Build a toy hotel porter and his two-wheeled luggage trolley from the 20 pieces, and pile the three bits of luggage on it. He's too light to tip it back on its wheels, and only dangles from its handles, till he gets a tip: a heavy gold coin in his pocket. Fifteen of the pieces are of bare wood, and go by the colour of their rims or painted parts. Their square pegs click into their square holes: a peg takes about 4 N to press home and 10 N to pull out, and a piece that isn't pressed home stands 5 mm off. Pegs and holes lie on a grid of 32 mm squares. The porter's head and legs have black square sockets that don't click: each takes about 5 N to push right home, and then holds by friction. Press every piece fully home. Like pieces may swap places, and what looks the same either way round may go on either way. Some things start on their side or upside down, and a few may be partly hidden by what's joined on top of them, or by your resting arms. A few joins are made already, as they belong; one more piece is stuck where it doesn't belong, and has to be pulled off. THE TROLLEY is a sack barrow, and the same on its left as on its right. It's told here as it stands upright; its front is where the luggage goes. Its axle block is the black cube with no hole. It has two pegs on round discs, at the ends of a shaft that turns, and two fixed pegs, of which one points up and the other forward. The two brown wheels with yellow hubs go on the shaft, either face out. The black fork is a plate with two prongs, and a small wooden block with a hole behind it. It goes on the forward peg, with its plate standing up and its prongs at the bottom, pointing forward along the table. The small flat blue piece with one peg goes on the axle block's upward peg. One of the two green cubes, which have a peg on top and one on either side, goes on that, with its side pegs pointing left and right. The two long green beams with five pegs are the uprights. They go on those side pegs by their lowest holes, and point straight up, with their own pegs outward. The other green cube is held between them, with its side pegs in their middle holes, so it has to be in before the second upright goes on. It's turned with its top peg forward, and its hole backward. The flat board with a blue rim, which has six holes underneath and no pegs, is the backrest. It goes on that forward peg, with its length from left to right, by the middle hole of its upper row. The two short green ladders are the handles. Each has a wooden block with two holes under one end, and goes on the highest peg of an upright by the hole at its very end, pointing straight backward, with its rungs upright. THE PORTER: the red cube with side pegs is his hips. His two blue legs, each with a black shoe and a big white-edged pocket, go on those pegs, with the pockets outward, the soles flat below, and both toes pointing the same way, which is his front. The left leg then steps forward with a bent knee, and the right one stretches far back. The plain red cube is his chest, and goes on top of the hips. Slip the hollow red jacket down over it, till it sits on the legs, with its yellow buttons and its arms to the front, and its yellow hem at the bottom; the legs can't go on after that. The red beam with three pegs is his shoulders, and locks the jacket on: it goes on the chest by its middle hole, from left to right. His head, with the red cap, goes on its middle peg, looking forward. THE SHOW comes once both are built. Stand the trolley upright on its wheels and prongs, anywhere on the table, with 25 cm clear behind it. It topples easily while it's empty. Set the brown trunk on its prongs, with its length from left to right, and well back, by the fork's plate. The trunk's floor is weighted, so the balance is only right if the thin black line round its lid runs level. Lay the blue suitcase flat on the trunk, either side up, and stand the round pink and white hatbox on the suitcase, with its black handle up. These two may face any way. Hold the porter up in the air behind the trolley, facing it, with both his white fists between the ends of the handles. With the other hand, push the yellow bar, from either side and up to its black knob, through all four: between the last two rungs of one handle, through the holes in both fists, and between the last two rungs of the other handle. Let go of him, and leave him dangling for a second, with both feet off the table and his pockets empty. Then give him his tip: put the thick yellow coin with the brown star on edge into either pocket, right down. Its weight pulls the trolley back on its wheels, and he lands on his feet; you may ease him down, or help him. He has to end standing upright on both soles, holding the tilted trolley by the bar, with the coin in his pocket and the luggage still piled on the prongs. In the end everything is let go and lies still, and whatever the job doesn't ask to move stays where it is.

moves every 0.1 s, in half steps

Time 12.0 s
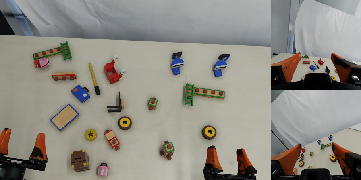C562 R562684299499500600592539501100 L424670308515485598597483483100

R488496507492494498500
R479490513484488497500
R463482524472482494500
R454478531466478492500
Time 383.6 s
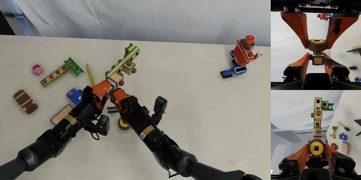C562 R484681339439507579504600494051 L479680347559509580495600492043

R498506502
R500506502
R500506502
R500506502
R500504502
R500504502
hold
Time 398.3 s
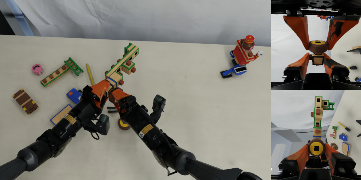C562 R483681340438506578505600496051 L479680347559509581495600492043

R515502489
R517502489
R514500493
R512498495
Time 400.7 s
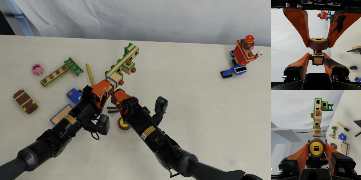C562 R485682339438507578506600496051 L479680347559509581495600492042

R500498502515500489490
R494498504513500489490
R492502504510500491490
R488506505506500492490
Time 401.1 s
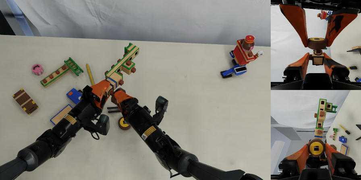C562 R485681339438504578511599503051 L479680347559509581495600492042

R490504505504500496490
R490502505
R490500505
R490500503
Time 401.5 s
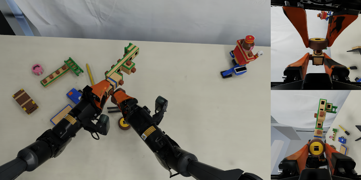C562 R485681339438504578512599504051 L479680347559509581495600492042

R490500503
R490500503
R494500502
hold
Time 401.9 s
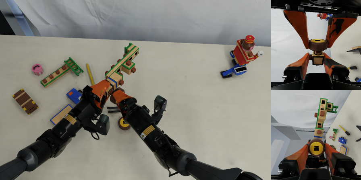C562 R484681340438504578512599505051 L479680347559509581495600492042

hold
hold
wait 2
R498502500
R496502500
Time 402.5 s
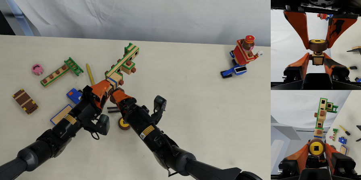C562 R484681340438504579512599505051 L479680347559509581495600492042

R494502500
R496500502
R496500502
R496500504
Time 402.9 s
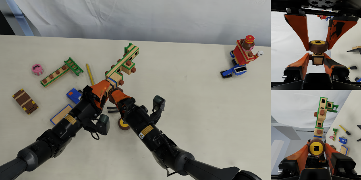C562 R483681340438504579512599505051 L479680347559509581495600492042

R494502504
R492500504
R496500504
hold
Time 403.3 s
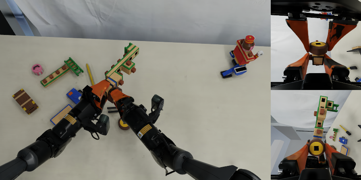C562 R482682341438504579512599505051 L479680347559509581495600492042

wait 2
R496500502 L510500493502504502490
R490498505 L517500487502508502490
R488494505 L529500478504512504490
R486492507502498500490 L540500470504516504490
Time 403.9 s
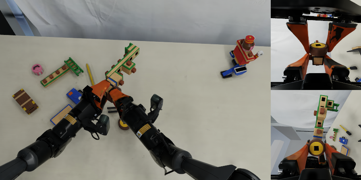C562 R482682341439504579512599504051 L479680347559509580495600493042

R488492505 L538498470504516504490
R490492505 L535498474504514504490
R490492503 L535500474504514504490
R490492503 L535500472504514504490
R490492503 L535500472504514504490
R492494502 L527500481504510502490
R494494504 L519500487502508502490
R496496504500500500490 L513500489502506502490
R496498502 L510500491502504502490
L508500496502502502490
R498500502 L502500500
hold
